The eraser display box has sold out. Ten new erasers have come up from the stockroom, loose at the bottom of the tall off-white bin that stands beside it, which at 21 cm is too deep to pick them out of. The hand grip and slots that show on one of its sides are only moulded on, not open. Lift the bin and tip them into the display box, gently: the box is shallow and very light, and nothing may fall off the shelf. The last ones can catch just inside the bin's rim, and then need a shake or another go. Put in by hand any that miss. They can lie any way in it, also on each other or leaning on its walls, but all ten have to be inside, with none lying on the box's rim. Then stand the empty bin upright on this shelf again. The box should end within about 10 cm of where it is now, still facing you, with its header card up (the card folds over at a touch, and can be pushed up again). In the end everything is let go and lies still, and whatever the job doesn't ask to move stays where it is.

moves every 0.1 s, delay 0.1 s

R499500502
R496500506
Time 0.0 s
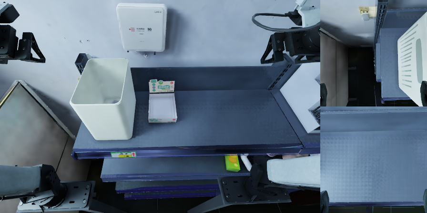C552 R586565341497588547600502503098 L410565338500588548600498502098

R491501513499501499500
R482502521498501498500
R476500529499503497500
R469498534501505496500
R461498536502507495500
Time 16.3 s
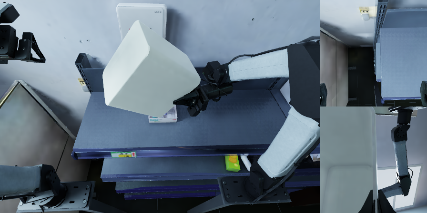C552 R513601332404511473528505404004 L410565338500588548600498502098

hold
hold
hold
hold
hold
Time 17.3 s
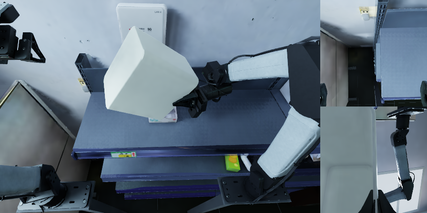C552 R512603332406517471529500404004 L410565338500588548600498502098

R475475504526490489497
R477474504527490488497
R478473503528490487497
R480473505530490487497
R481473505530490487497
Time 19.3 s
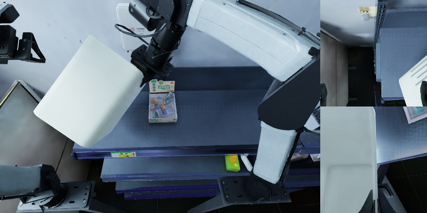C552 R487582333458591502583539459004 L410565338500588548600498502098

R494483519531495487497
R493484521531495487497
R494484521531496487497
R494485522532496486497
R493486522532496486497
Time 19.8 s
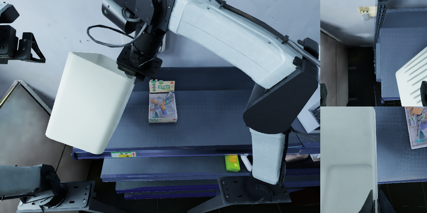C552 R482581335471593524592534480004 L410565338500588548600498502098

R492487523532497486497
R491487524533497487497
R490485525533497486497
R492485524532497485497
R492491523531498483497
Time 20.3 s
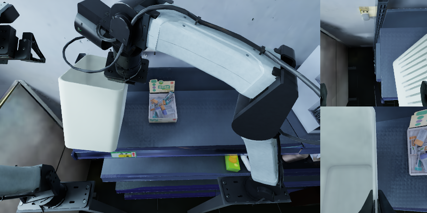C552 R476583338482587546598521500004 L410565338500588548600498502098

R490492524532498483497
R494493521527500488497
R499493518522502492497
R505495515517504494497
R506493513515504495497
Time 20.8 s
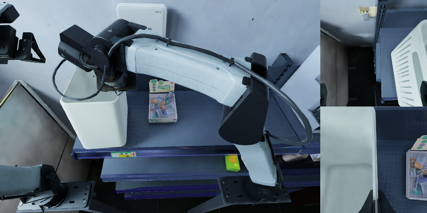C552 R470588342489578562599506510004 L410565338500588548600498502098

R506493511513504496497
R508492509512504497497
R509494508510504497497
R510496507508504497497
R509498507508504497497
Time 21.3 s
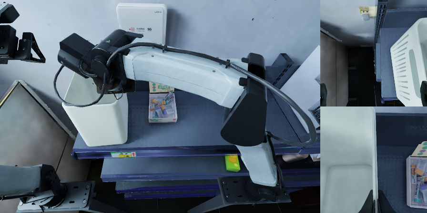C552 R469590343490574567599504511004 L410565338500588548600498502098

R509499507507504497497
R509498507507504497497
R508498506506504497497
R508498506506503497497
R508498506506503497497
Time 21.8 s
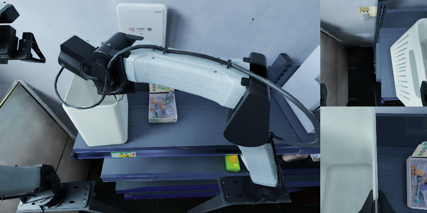C552 R469590343490573568599504511004 L410565338500588548600498502098

R508498506506503497497
R507497506505503497497
R507497506504503497497
R506496505503503498497
R504496504503502499497
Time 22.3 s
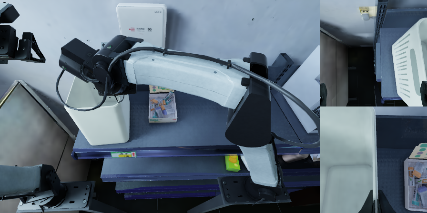C552 R471590343492571570599501510004 L410565338500588548600498502098

R501496504503502500497
R500496503
R499496503
R499496502
R498496502
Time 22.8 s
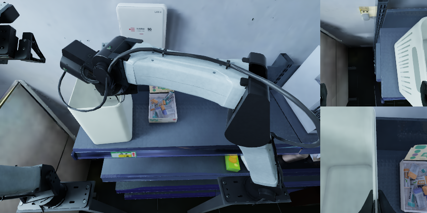C552 R472591344494570571600499509004 L410565338500588548600498502098

R498496501
R498496501
R498496501
R498496500
R498496501
R498496501
R498496500
R499497500
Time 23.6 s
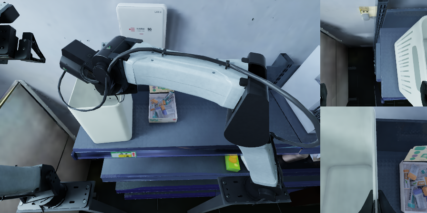C552 R472590344494570572600499509004 L410565338500588548600498502098

hold
hold
hold
R500500499499500500527
R500500499499500500527
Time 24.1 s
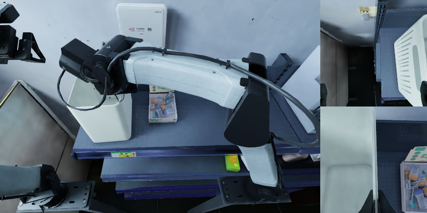C552 R471589344494569572600500508009 L410565338500588548600498502098

R500502499499499499516
R502508498498499498500
R502508498498498497500
R502508498498498497500
R502501495498498497520
R502493492498498498520
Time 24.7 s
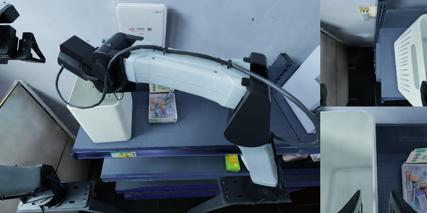C552 R471588345494568573600502507035 L410565338500588548600498502098

R505478487498498499535
R506462484499499502527
R511456483500499503534
R515456482501499504522
R519455482501499504510
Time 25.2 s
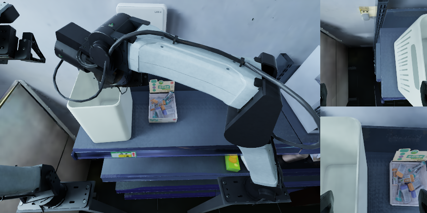C552 R477580341498571571600496507093 L410565338500588548600498502098

R522446483502499506500
R514453487502499508500
R507467491502499508500
R502482493501499505500
R500490493501499503500
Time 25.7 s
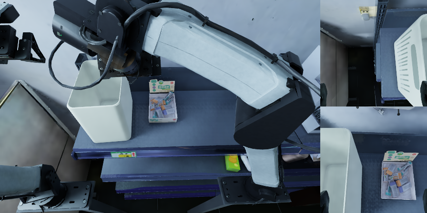C552 R483569338496570571600497508098 L410565338500588548600498502098

R500490494501499503500
R500490494501499503500
R501490495501500503500
R501491496
R501493498
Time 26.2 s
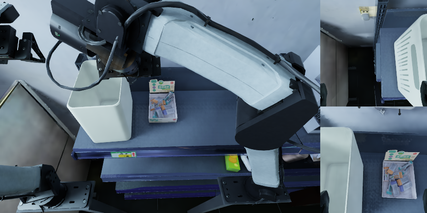C552 R483568337495570571600498508098 L410565338500588548600498502098

R501496499
R501498500
hold
hold
hold
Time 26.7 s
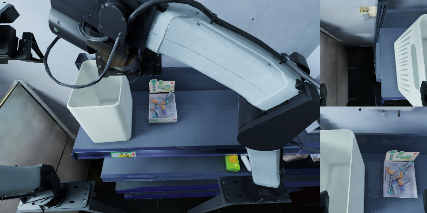C552 R483566336494570571600500508098 L410565338500588548600498502098

hold
hold
hold
hold
hold
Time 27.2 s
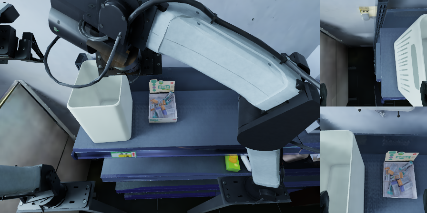C552 R483566336494570572600500508098 L410565338500588548600498502098

hold
hold
hold
hold
hold
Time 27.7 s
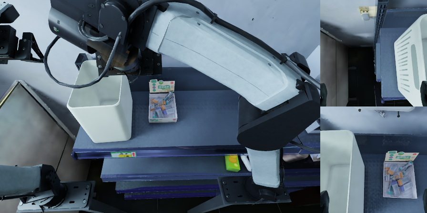C552 R483566336494570572600500508098 L410565338500588548600498502098

done
